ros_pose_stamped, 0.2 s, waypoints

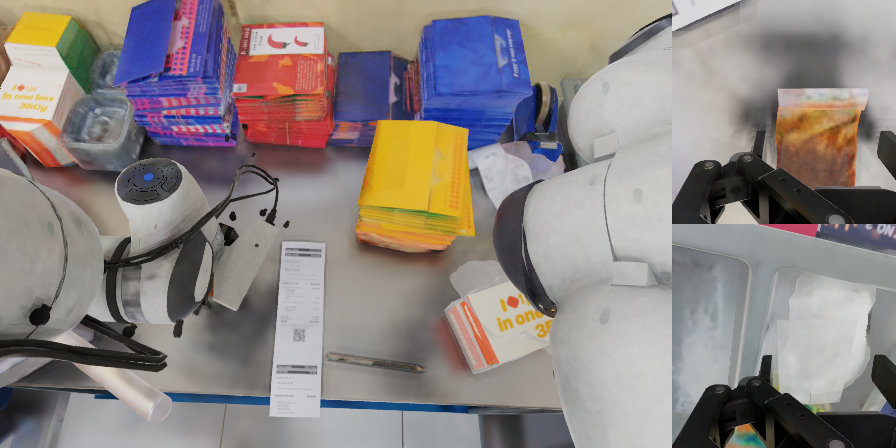R 639 -544 45, 18 6 -98, -21 98 2, 78. L 362 213 8, -3 1 -100, -93 35 3, 84. Camera 152 3 753, 41 1 -91, 4 -100 1
right_pose: {position: {x: 0.6394, y: -0.5436, z: 0.0445}, orientation: {x: -0.102, y: 0.990, z: 0.020, w: 0.093}}
right_gripper: {position: 0.0775}
left_pose: {position: {x: 0.3623, y: 0.2128, z: 0.0080}, orientation: {x: 0.569, y: -0.822, z: -0.013, w: 0.011}}
left_gripper: {position: 0.0841}

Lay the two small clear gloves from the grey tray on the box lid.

right_pose: {position: {x: 0.6448, y: -0.5469, z: 0.0388}, orientation: {x: -0.106, y: 0.991, z: 0.008, w: 0.085}}
left_pose: {position: {x: 0.3677, y: 0.2185, z: 0.0092}, orientation: {x: 0.568, y: -0.823, z: -0.001, w: 0.003}}
left_gripper: {position: 0.0838}
